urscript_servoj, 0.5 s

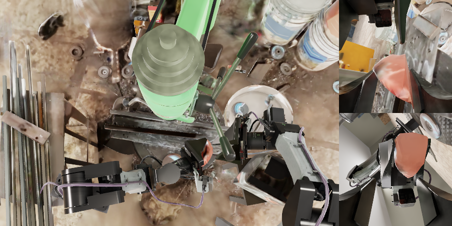R joints 10 115 71 -55 -70 24, 267 -95 133, -21 92 -33, -47 -39 -79, 65. L joints -63 110 33 65 -14 51, 267 -57 85, 66 -73 -18, -54 -29 -79, 49. Camera 119 24 965, 25 8 -96, 29 -96 0
servoj([0.1687, 1.9993, 1.2463, -0.9685, -1.2280, 0.4197]) # right
rq_move(63) # right
servoj([-1.0939, 1.9142, 0.5811, 1.1430, -0.2459, 0.8844]) # left
rq_move(111) # left

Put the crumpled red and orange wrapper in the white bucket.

servoj([0.2000, 1.9982, 1.2030, -0.8513, -1.2399, 0.5221]) # right
rq_move(66) # right
servoj([-1.1004, 1.9122, 0.6093, 1.1856, -0.2743, 0.9002]) # left
rq_move(127) # left
